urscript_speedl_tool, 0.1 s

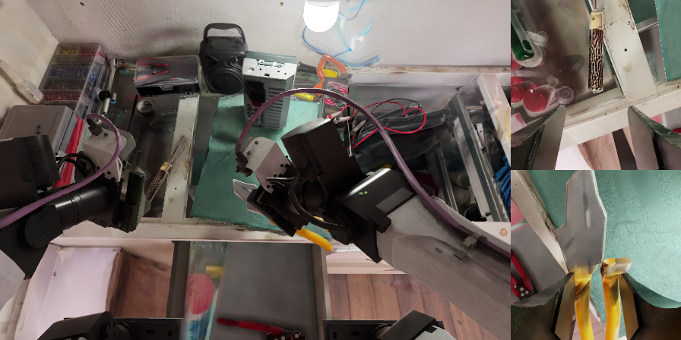R 42 505 155, -48 82 31, 53 -1 85, 45. L -238 503 168, 25 77 58, 92 -1 -39, 66. Camera 568, 0 91 41, 100 0 0

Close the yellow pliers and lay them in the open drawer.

speedl(in_tool([0.008, -0.140, 0.026, 0.29, 0.01, -0.45]), a=5) # right
rq_move(255) # right
speedl(in_tool([0.000, 0.000, 0.000, 0.00, 0.00, 0.00]), a=5) # left
rq_move(62) # left
